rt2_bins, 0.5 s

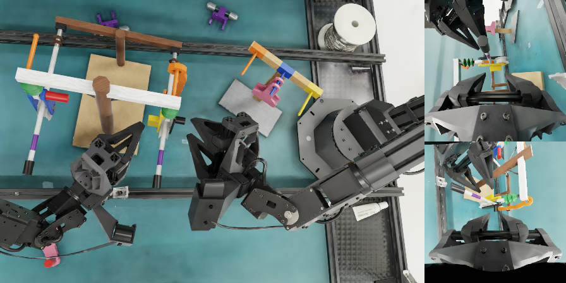R -25 -113 171, 66 56 -50, 64 -7 77, 28. L -24 -17 131, 72 -68 -12, -10 7 -99, 51. Camera -171 -3 758, 22 -22 -95, -3 -97 22

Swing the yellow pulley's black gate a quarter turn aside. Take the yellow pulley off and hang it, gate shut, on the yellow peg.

0 140 137 121 128 128 126 163 136 120 125 122 120 129 91
